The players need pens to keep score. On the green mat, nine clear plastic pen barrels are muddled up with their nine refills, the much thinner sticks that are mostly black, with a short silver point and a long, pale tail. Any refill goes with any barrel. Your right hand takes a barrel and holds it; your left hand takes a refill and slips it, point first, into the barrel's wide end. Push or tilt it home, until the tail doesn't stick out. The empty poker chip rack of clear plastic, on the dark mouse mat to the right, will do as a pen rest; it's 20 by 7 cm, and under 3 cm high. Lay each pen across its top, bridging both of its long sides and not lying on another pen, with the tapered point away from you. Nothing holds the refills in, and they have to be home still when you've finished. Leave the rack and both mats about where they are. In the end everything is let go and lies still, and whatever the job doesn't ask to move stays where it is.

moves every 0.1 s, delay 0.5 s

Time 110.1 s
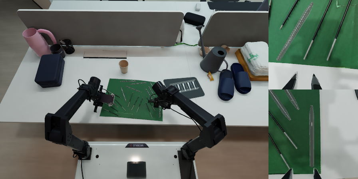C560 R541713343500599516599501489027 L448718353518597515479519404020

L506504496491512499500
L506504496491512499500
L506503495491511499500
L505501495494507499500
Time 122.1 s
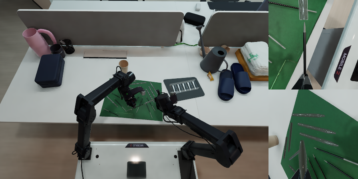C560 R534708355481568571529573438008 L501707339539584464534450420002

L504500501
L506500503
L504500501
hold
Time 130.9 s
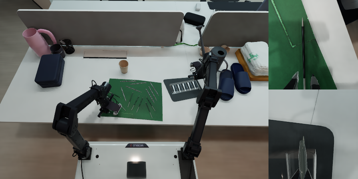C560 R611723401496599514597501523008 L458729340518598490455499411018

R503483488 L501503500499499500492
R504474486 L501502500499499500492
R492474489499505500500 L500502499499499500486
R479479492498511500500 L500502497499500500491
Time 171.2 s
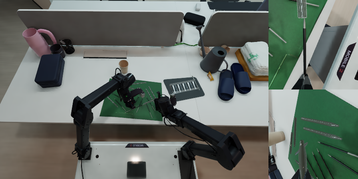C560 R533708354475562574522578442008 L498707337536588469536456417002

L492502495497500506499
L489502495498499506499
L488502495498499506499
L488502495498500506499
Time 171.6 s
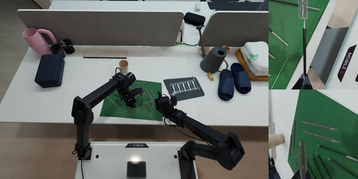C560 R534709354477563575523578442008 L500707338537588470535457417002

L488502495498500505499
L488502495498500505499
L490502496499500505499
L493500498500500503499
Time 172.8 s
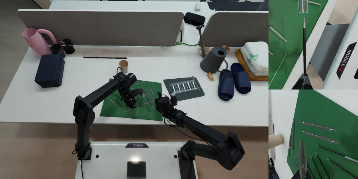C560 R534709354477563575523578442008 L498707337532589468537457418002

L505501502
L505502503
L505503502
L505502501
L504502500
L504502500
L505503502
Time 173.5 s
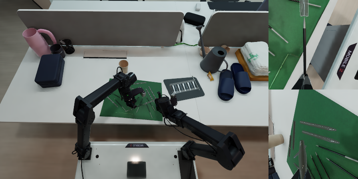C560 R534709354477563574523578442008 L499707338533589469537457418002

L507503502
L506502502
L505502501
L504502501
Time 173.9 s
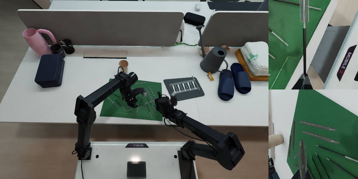C560 R534709354477563574523578442008 L500707338533589469537457418002

L504502501
L504502501
L504502501
L504501501
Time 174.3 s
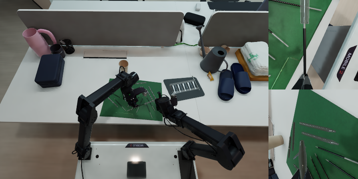C560 R534709354478563575523578441008 L501707339532589468538457418002

L503501501
R498499500 L503500501
R498499500 L503500501
R498499500 L503500501
R498499500 L502499501
R498499500 L502500501
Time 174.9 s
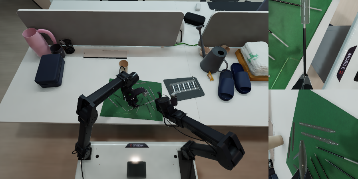C560 R535709354478563575524577441008 L501707339531589468538457418002

R498499500 L502499500
R498499500 L502499500
R497499500
R497500500
R498499500
R498499500 L498499499
R498499499 L495499498
L490499496
R510502503501505497494 L479499493500500504499
R511501503501505497494 L476499490499500505499
R510501503501505497494 L475500490499500505499
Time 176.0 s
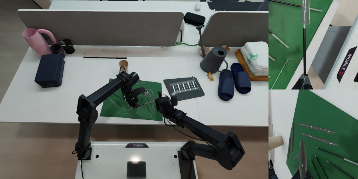C560 R535709354479563575523577441008 L502708339532589468538457418002

R507502502500503498494 L479500492499500505499
R504502500 L483500493499501504499
R502502499 L484500494499501504499
L488500495499500504499
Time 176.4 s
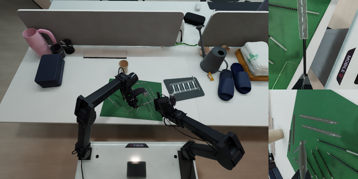C560 R531709353473563573523578442008 L502708338536588469536456418002

L493500497499500505499
L494500498499500505499
L494501499498499505499
L495503498497499506499
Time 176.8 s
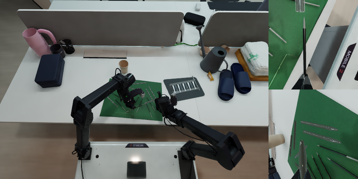C560 R534709354477563575523578442008 L498707336535588469536456417002

L495503498497500506499
L492503496498500505499
L489502495498500505499
L489502495498500505499
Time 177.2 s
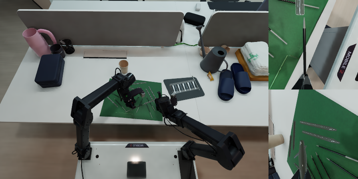C560 R534709354477563574523578441008 L499707337536588470535457417002

L489501496498500505499
L489501496498500505499
L491501497499500504499
L494501499
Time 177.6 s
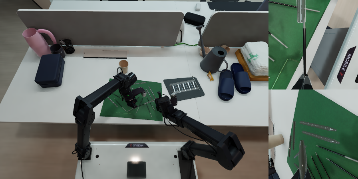C560 R534709354477563574523578441008 L501707338536588470536457417002

L496500500
L498500499
hold
hold
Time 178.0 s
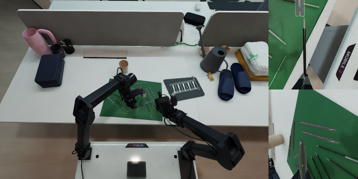C560 R534709354477563574523578441008 L499707337534588468537456418002

hold
L501500502
L504500504
L506500504
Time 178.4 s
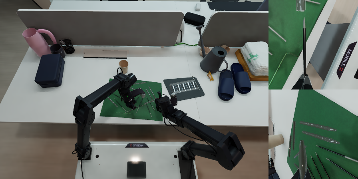C560 R534709354477563574523578441008 L498708336532589468537457418002

L506502504
L504503502
L504502502
L504502502
L504502501
L506503501
L508503502
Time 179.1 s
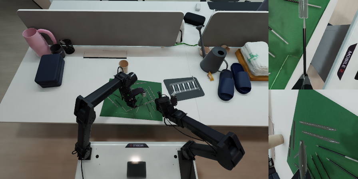C560 R534709354477563574523578441008 L500707338533589468537457417002

L506502502
R498499500 L504502501
R497499500 L504502501
R497499500 L504502501
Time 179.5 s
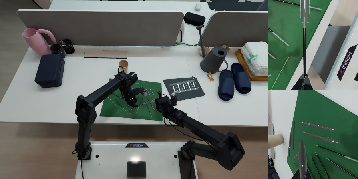C560 R534709354477563574523578441008 L501707339533589468537457418002

R497499500 L504502501
R498499500 L504501501
R498499500 L504501501
R498499500 L503501501
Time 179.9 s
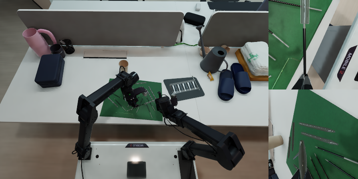C560 R535709354478563574523577441008 L501707339531589468537457418002

R497499500 L503500501
L502500501
R504500501 L498500500
R504500502 L497500499
R504500502 L498500499
R504500501 L498500499
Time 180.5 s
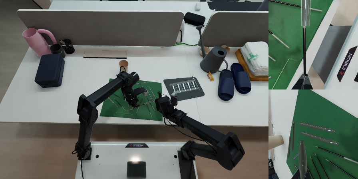C560 R534709354477563574523577441008 L502708339532589468537457418002

R503501501
R502501500
hold
hold
hold
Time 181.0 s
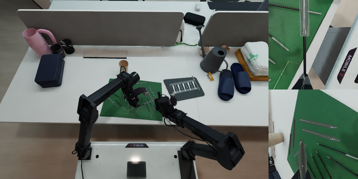C560 R533709354476563574523578441008 L503708339532589468537457418002

hold
hold
L508500504
L516501507
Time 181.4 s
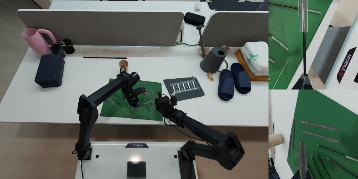C560 R534709354477563574523578441008 L503708339532589468537457418002

L520502509
L522501508
L517501507
L512501504
L505501502500499501514
L502501501500499501512
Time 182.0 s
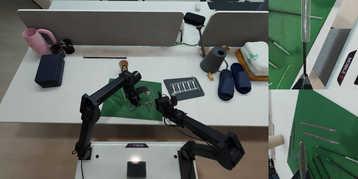C560 R534709354478563574523578441008 L506708341532589468537457418002

L497494503500500501508
L493486505
R511496506496499507494 L481484506502502501500
R522493512491497513494 L470487508503504501500
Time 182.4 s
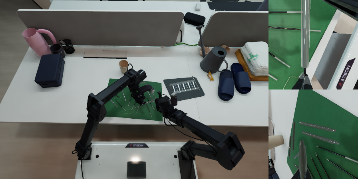C560 R534709354478563574523578441008 L512708344533589468537456418004

R528493516488496516494 L464492512505507500500
R525495514487493517494 L464494515508510499500
R525499513486492518494 L466499517508512500500
R525500513486492518494 L467502518508512501500
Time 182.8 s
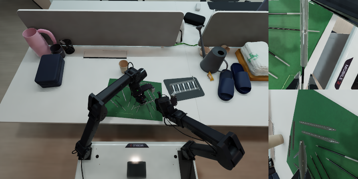C560 R534709355476563574522577440008 L512705345532589467537456418013

R524501514487492518494 L467504518508512501500
R524500514487491518494 L468505519507513501500
R524501513487491518494 L468506520507513501500
R524501512487491518494 L469507520507512501500
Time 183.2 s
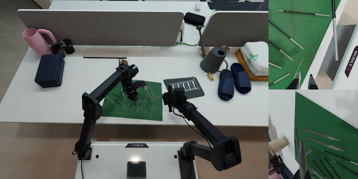C560 R546706361461567563508571430008 L499703349530590469531461413013

R524502511487491518494 L470511520506512501500
R524501511487491518494 L470513520506512501500
R523501510490487511494 L470514521506513501500
R521501509494482505494 L471514521506513501500
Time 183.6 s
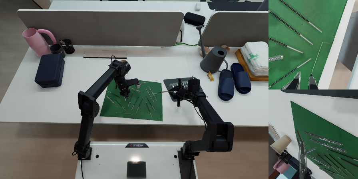C560 R557706369443566549498558419007 L487705356526593473518468407013

R518501506501480498494 L473514520505512501505
R515501503505481494494 L475513520505512501505
R516501503508482491494 L478512518504512501500
R517502504509483490494 L480511515504512501500
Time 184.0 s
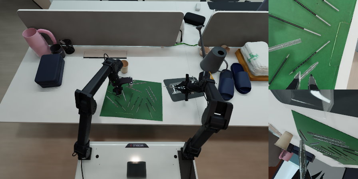C560 R568708376427560533496544410007 L476708364522595476506475403013

R517504504510484489494 L485510511504512500500
R516503505510485488494 L488508509505512499500
R516503506510486488494 L491507507505512499500
R517504506509486488494 L492506506505512499500
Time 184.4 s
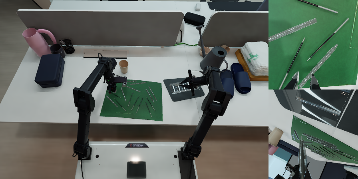C560 R575708382424562517518547413008 L466713371519596479493480402017

R518504506508486487494 L494504505506512499500
R518504506508487486494 L494503505506512499500
R519504506507487485494 L494501505507512498500
R519504507506486484494 L494501505507511498500
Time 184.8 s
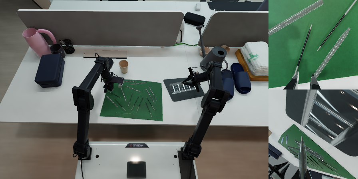C560 R581709386431571514542554427008 L461717375517597481479484403017

R519506507505486484494 L495502504506511498500
R518506506504486484494 L497503504506511498500
R518507506504486484494 L498501502504508498500
R517508506504486484494 L499498502503504499500
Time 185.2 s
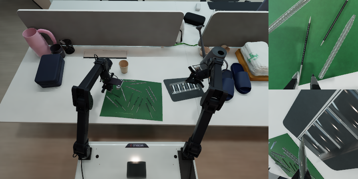C560 R587710389441580513560554441008 L459720376516597483467489406017

R515509505504485484494 L499496501
R515510506505485484494 L500496500
R513510506505485484494 L500497500
R512509506506485484494 L500497500
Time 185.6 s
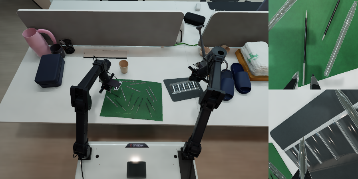C560 R596712394459590513581543460008 L457722377517598486454496412017

R510506506506483485494 L500498500
R509506506505483485494
R507507503503483487494
R505505502503483489494
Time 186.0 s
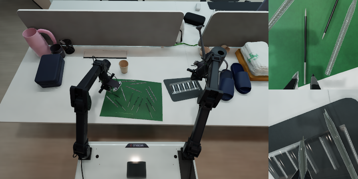C560 R601717397475596512594527478008 L457722377518598487452497413017

R505502502502483491494
R505502502501483492494
R504503500497488496494
R503505499492494500494
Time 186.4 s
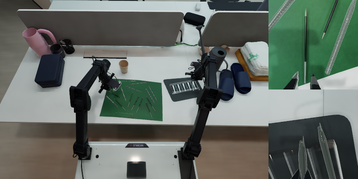C560 R604721398490598514599510499008 L457722377518598488451498413017

R502508497492499501494
R500511492493500501494
R500505494496500501494
R501501497
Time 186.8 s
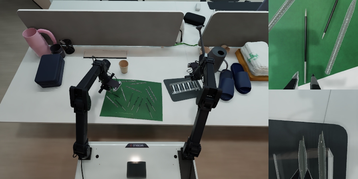C560 R606723400497599516598500520008 L457721377518598488451498413017

R500501496
R500501496
R500501496
R500501496
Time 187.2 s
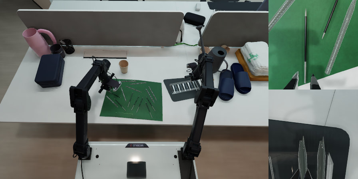C560 R606725400497599509597501523008 L457721377518598488451498413017

R500501497
R500501498
hold
hold
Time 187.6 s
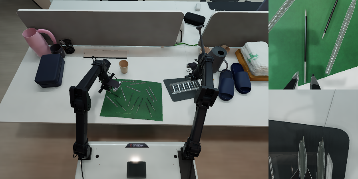C560 R606725400497600509597501523008 L457721377518598488451498413017

hold
hold
L506509497
R500501500 L512519495
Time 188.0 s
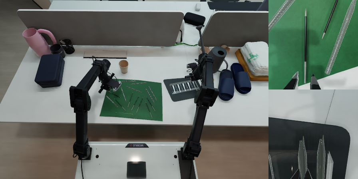C560 R606725400496600508597502523008 L457721377518598488451498413017

R500501500500500500514 L512523496500501500500
R500501500500500500506 L511521498
R501494497 L506518500
R501488495 L503516500
R502478490 L502514500
R503470488 L501513500
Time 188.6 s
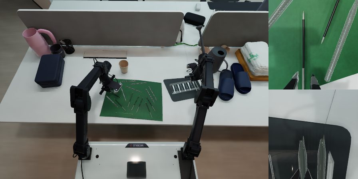C560 R606725399496600508597502523009 L459726376518598487451498413017

R493472489 L500510500
R482477492501499500500 L500507500
R473483494501493500500 L500505499499500500492
R470487495500489499500 L500504499499500500492
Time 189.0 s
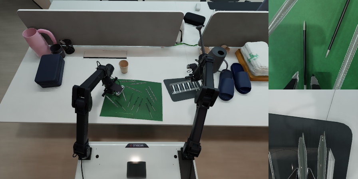C560 R606725398496600507597503523013 L461731375518598489450499413017

R472489495501486499500 L500504499499500500486
R473490495501486499500 L500503499499500501491
R484492498502472498500 L505490493498498501500
R493494501503458496500 L509477487497496501500
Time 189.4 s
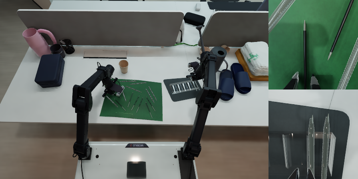C560 R604716394496600507597502524013 L461732376518598489450499413016

R500497500503460496500 L509474486498496501500
R501496500503453495500 L512472483498493502499
R501496501503444494500 L515476479496489502499
R500495501504436494500 L517478475495486503499
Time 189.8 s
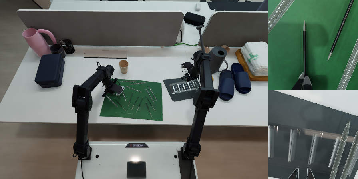C560 R593713392494600506591503542013 L461733375518598488450499413002

R501496500504434494500 L518479473495486503499
R487495497502449495504 L518482472494485502499
R473492495501464497500 L518484472494485502499
R464491494501474499500 L519485472493485501499
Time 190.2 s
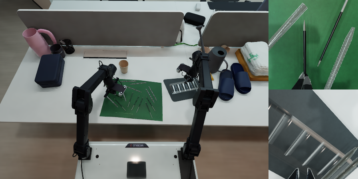C560 R592714392494600505563499577013 L465726371517598486454496411002

R463492492500477499500 L520485471493485501499
R466493492500478499500 L520485471494485501499
R466493492500478499500 L520486471494485501499
R465494491500478499500 L519487473494485500499
